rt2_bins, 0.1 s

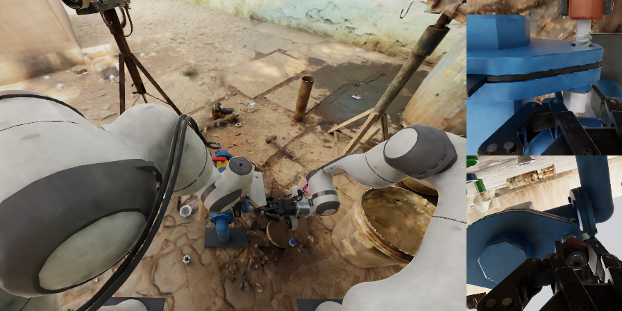R 389 -109 169, -4 100 -1, -96 -4 26, 31. L 388 -16 172, 7 4 -100, -100 -4 -7, 35. Camera 60 -12 919, 64 1 -76, 1 -100 -1

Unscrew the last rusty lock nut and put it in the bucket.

0 128 126 128 128 128 128 254 128 128 133 128 128 128 125
